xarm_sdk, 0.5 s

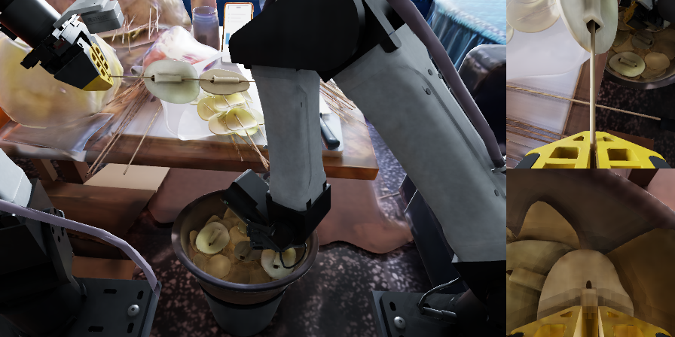R 250 -24 264, 60 -2 -80, 6 -100 7, 8. L 286 249 564, 11 -56 -82, -98 -19 0, 1. Camera -138 19 798, 73 1 -69, 3 -100 3
right.set_servo_cartesian([250.0, -23.5, 263.9, 175.1, -36.9, 6.4])
right.set_gripper_position(74)
left.set_servo_cartesian([286.4, 248.9, 563.7, 179.7, -34.7, -78.6])
left.set_gripper_position(6)

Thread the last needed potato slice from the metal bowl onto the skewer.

right.set_servo_cartesian([246.9, -27.6, 282.9, 174.6, -36.3, 6.6])
right.set_gripper_position(0)
left.set_servo_cartesian([286.5, 249.1, 563.7, 179.7, -34.6, -78.6])
left.set_gripper_position(0)
